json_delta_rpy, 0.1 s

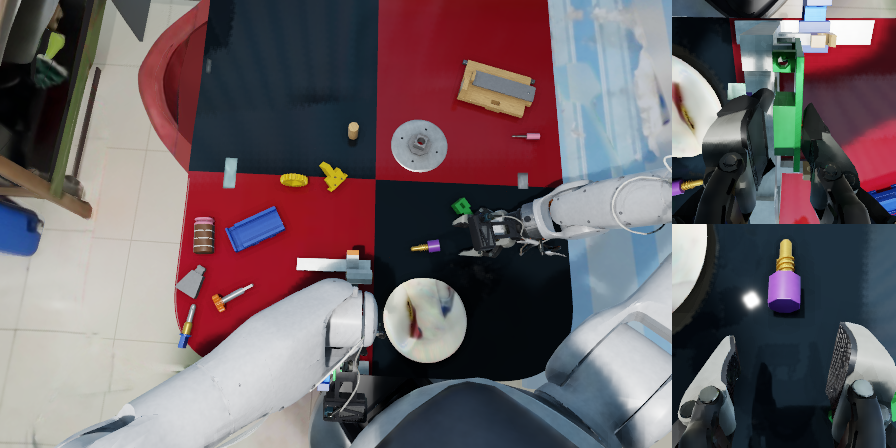R 219 -357 56, 39 64 -66, 85 -53 -1, 59. L 207 4 168, -22 16 -96, 65 76 -2, 17. Camera 253 -33 994, 17 -14 -97, -64 -77 0

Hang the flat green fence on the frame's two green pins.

{"right": {"grip": 0.50}, "left": {"position": {"x": -0.2, "y": -0.6, "z": -2.8}, "grip": 0.00}}
